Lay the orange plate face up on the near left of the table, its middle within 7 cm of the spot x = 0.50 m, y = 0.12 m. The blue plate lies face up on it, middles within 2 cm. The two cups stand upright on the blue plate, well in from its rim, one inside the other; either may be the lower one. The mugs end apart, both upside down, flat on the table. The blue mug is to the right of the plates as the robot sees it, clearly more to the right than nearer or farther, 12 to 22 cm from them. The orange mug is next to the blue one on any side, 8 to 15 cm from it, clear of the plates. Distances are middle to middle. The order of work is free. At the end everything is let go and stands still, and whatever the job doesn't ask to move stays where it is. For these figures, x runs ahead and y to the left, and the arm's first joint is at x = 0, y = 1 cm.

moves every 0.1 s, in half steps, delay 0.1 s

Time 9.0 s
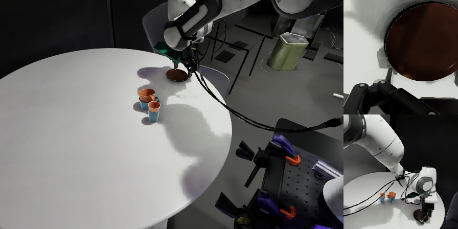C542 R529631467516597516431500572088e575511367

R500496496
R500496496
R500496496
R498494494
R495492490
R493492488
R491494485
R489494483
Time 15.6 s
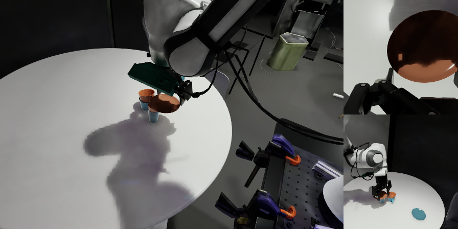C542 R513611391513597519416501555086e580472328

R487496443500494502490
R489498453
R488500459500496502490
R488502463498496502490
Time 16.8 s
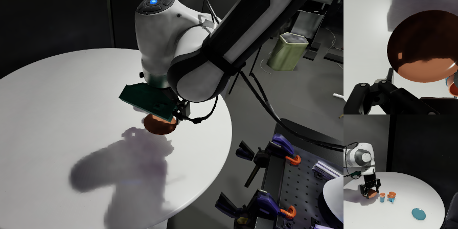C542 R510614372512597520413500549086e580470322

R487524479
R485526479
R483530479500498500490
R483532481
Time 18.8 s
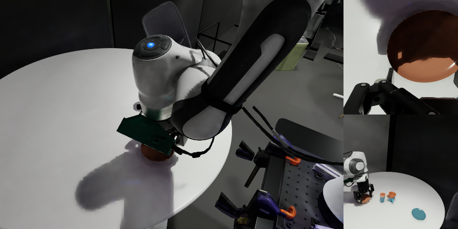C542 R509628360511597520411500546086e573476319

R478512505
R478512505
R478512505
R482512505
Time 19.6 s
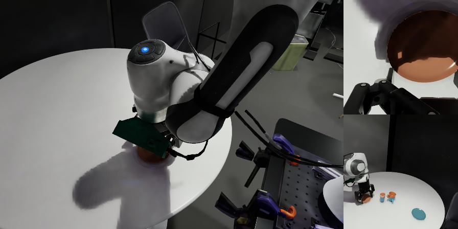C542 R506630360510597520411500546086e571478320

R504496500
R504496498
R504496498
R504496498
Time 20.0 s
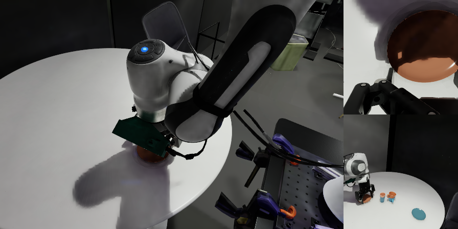C542 R506630361510597520411500546086e570479320

R504494498
R504494498
R504494498
R504494498500498498514
R504494498
R504494498
R502496498
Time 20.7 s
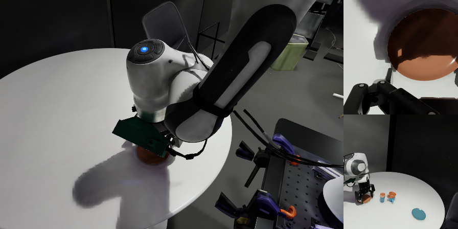C542 R506630361511597520411500546088e571479320

R506486506
R511476515
R513454523
R516436531500500502500
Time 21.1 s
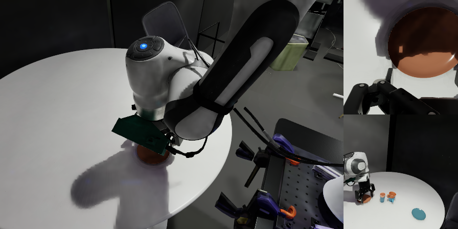C542 R506628361511597520411501546088e572477320

R518426539498502502500
R521426545
R521436547496504502500
R521450545496504502500
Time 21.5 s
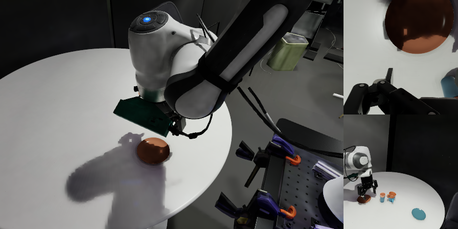C542 R507618367511597520412500547088e578473322

R519466543496506502500
R518480541496506502500
R516490539496506502500
R514496541494506502500
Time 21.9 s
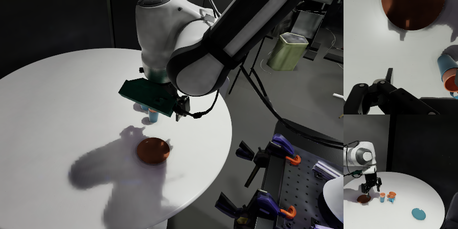C542 R509612374510598519413500549088e582470324

R511498543494506502500
R509500547494506502500
R507500555496508504500
R504502560496508504500
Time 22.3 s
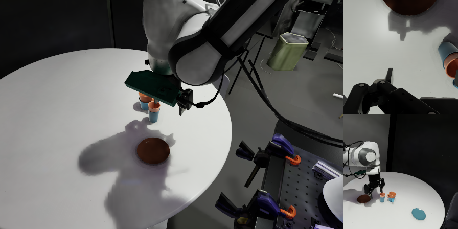C542 R512611380510598516414500552088e583469326

R506504570496510504500
R505508578494510504500
R507516589494512504500
R506522597494512502500
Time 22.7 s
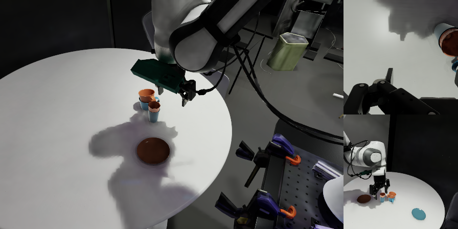C542 R515609390509599514417500556088e584470330

R506530601494512502500
R504536602494512502500
R502540604494512504500
R502542604494512504500
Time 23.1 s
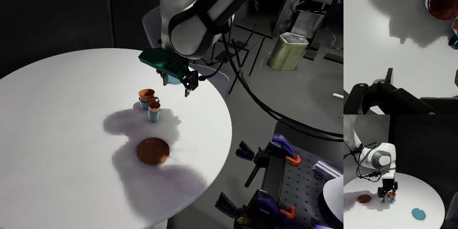C542 R518610403508599511421500561088e583472336

R502544604494512504500
R500544604494512504500
R498544602494512506500
R498542600494512506500
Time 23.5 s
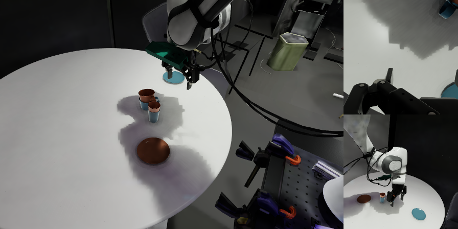C542 R521613418507599508425500566088e581477343

R498544602494512506500
R498544602496512506500
R498544604496512506500
R498546604494512506500
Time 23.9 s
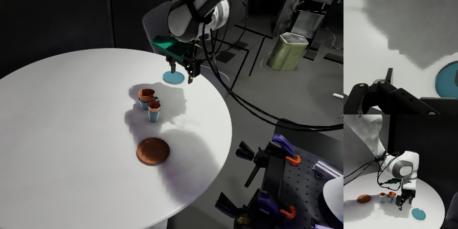C542 R524615432505600505429500571088e580483351

R497546606494512506500
R498546604494512506500
R491540580496508506500
R490540571496506506500
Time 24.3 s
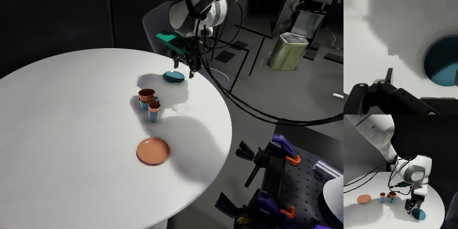C542 R527618445504600503434501575088e580490358

R486538563498506506500
R486536559498506504500
R489534551498504504500
R489534545
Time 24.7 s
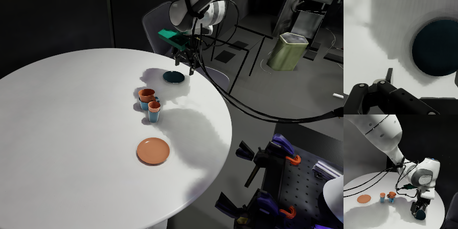C542 R528620453503600501437501577088e580496363

R488532539498502504500
R488530535
R488530531498504504500
R488530529
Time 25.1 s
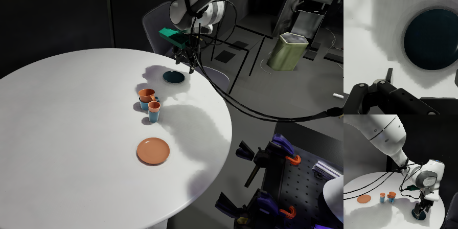C542 R528621458502600501438501578088e580500366

R488530529
R490530529498502504500
R489528523
R487528517
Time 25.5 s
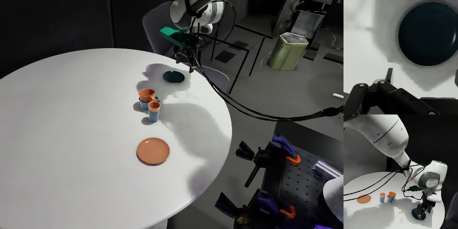C542 R529621461502600500439501579088e581502368

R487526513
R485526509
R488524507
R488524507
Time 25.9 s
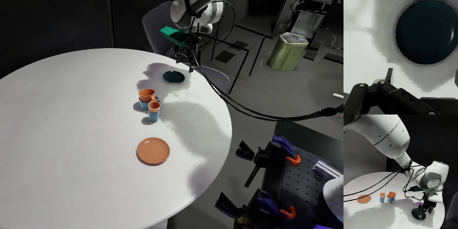C542 R528622462502600500439501579088e581503369

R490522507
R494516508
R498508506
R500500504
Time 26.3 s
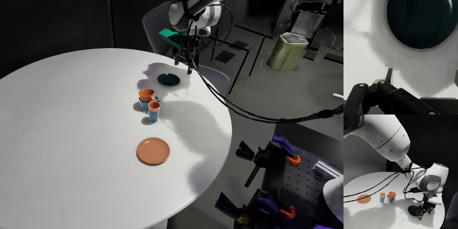C542 R527625462501600499439501579088e580506370

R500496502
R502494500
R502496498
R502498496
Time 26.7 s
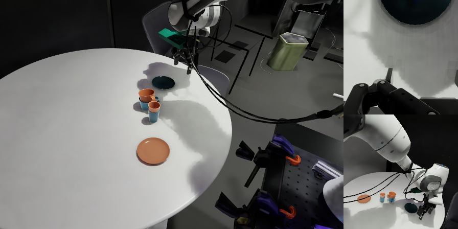C542 R527625463500600500439500579088e580507370

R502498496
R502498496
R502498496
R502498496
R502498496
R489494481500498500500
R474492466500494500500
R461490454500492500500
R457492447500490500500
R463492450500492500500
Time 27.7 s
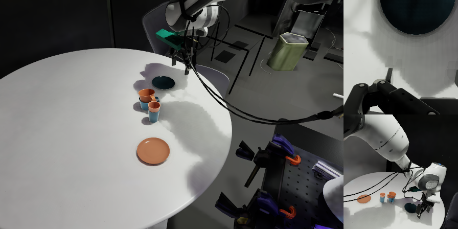C542 R523625460500600499437501578088e579507369

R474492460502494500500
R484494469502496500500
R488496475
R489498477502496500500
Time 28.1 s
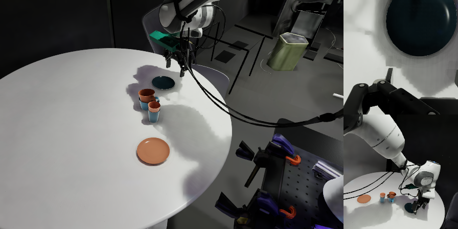C542 R518625455500600498434501575088e577505366

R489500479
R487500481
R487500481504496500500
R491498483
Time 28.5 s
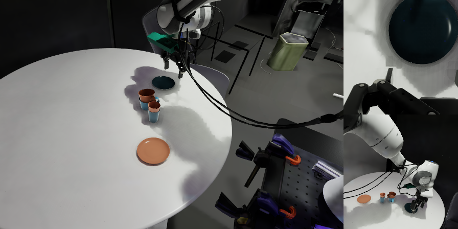C542 R516625452500600498433502575088e576505366

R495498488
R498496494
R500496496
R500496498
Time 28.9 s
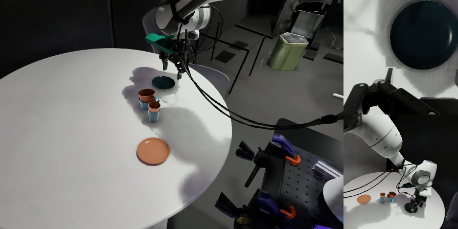C542 R515625451500600497433502574088e576505365

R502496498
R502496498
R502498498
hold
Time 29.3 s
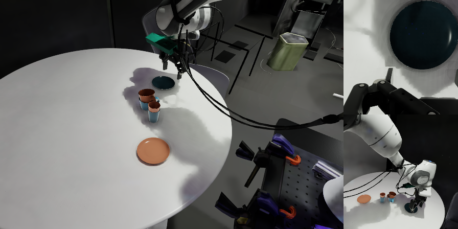C542 R515625451500600499432501573088e576504364

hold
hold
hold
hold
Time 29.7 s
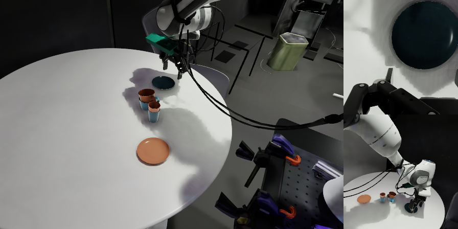C542 R515625450500600500432500573088e576503364

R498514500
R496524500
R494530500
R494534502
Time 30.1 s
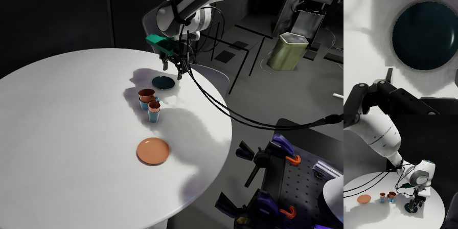C542 R515625450500600499432501574088e576503364

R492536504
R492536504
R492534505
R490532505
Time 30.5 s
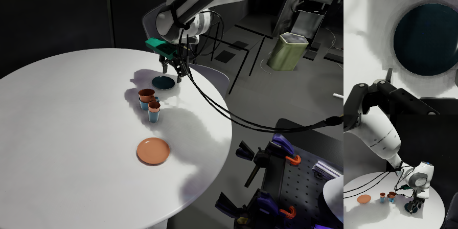C542 R515629449500600499432501574088e575504364

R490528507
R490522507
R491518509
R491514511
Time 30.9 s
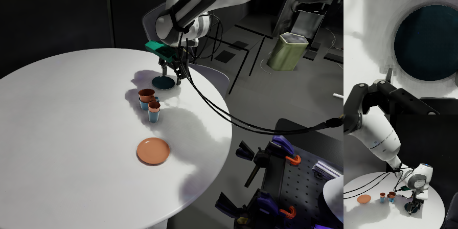C542 R515631448500600499432501574088e575505365

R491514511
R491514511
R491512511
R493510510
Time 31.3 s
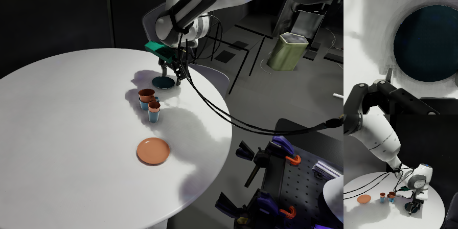C542 R515631448500600499432501574088e575506365

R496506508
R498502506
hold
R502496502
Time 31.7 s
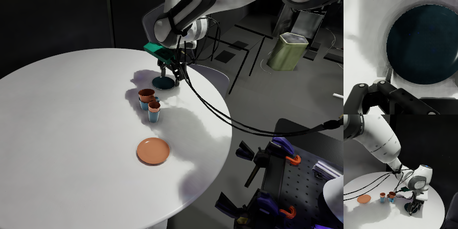C542 R513633449500600500432500573088e574508365

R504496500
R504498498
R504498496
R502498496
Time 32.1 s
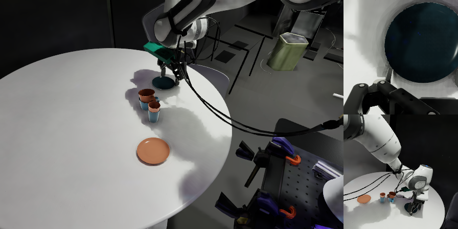C542 R513633450500600500432500574088e574508365

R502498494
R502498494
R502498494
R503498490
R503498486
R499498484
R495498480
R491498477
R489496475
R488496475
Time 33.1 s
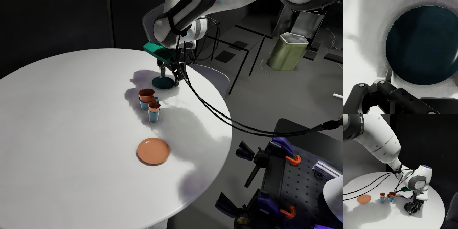C542 R513633449500600500432500574088e574508365

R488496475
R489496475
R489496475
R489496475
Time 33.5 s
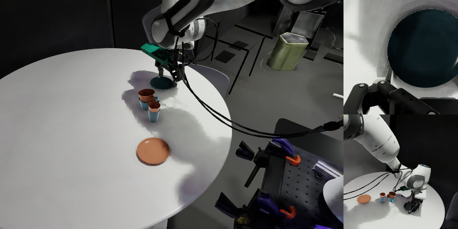C542 R511633447500600500432500573088e573508364

R489496475
R489496475500500500494
R489494475500500500494
R493488480500500500495
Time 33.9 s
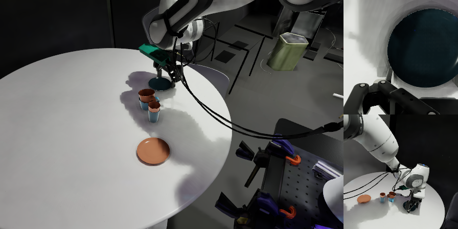C542 R509633446500600500432500573085e572508363

R495482480
R499474482
R501466484
R505468484
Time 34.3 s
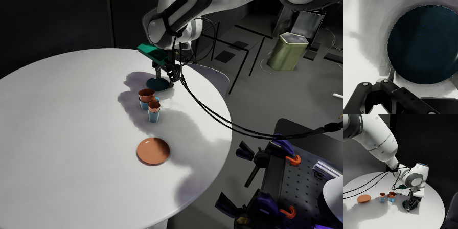C542 R508632445500600500432500573082e572508363

R507474484
R507482484
R509488485
R507492484
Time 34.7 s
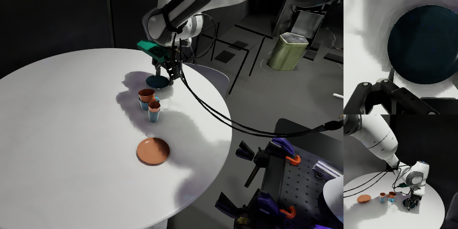C542 R507629445499600500432499573082e572506363

R507492484
R507490486
R505492490
R502494496
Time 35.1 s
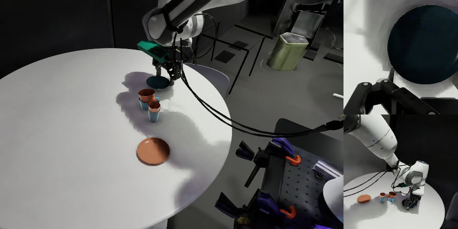C542 R508629443500600499432500573082e573505362

hold
R502502504
R502504506
R500504506
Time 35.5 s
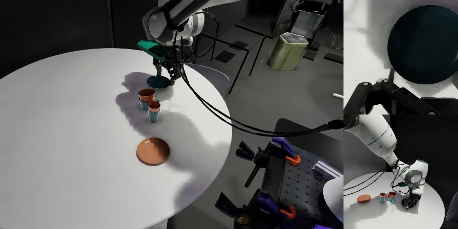C542 R508628442500600499432501574082e573504361

R498502506
R498502506
R498502506
R498502506
R498502504
R496502504
R498504504
R498504502
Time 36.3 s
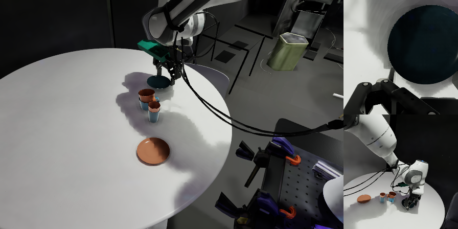C542 R508628443500600500432500573082e573503361

R498504502
R498494494500498500500
R497484486500496500500
R498472474500492500500
R498460464500488500500
R503450456498486500500
R505444452498486500500
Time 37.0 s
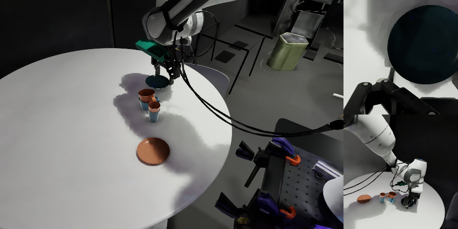C542 R507627442500600501430500572082e572503360

R509444448498484500500
R511444447496484500500
R513448447496482500500
R513450447496482502500
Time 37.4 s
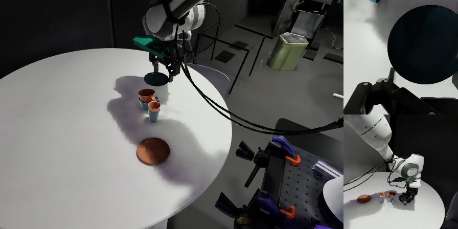C542 R506619436501600501426500568082e573496356

R513458447496484502500
R511466447496484502500
R509472448496484502500
R507478448496482502500
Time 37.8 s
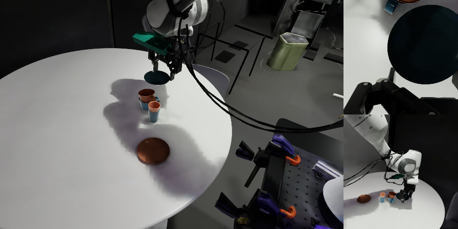C542 R506614431501600501423500564082e575490353

R507480446498482502500
R506482442498480502500
R504484434498478502500
R505486424496476502500
